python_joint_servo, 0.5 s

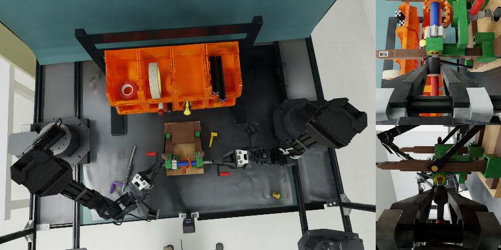R joints 42 16 63 44 -81 83, -132 -115 140, 1 100 -2, -1 -2 -100, 18. L joints -50 29 29 87 92 -58, -130 93 143, 69 -72 0, 0 0 -100, 17. Camera -198 -10 1043, 22 -1 -98, -8 -100 0
right.servo_j([0.739, 0.273, 1.098, 0.770, -1.414, 1.451])
right.gripper.move(0.018)
left.servo_j([-0.877, 0.506, 0.502, 1.519, 1.609, -1.014])
left.gripper.move(0.017)

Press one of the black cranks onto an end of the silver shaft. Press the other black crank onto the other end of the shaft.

right.servo_j([0.715, 0.254, 1.096, 0.741, -1.386, 1.467])
right.gripper.move(0.000)
left.servo_j([-0.872, 0.506, 0.497, 1.518, 1.604, -1.014])
left.gripper.move(0.000)
